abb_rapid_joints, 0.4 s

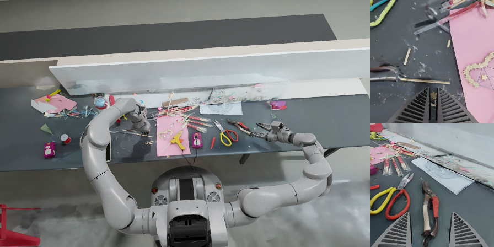R joints 38 -85 -155 -67 76 23 50, 527 -465 86, 58 55 -60, 69 -72 1, 69. L joints -43 31 143 -74 -146 53 19, 563 233 68, 9 -2 -100, -22 -98 0, 10. Camera -81 0 1358, 47 -2 -88, -7 -100 -2
T_ROB_R: MoveAbsJ [38.5,-84.6,-155.0,-67.4,75.8,22.7,50.3], vmax, fine, tool0;
T_ROB_R: g_MoveTo 69.1;
T_ROB_L: MoveAbsJ [-43.4,30.5,142.6,-74.0,-145.9,53.3,18.7], vmax, fine, tool0;
T_ROB_L: g_MoveTo 10.4;

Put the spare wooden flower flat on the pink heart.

T_ROB_R: g_MoveTo 70.1;
T_ROB_L: MoveAbsJ [-41.4,24.8,138.5,-74.2,-128.0,55.8,4.2], vmax, fine, tool0;
T_ROB_L: g_MoveTo 6.8;
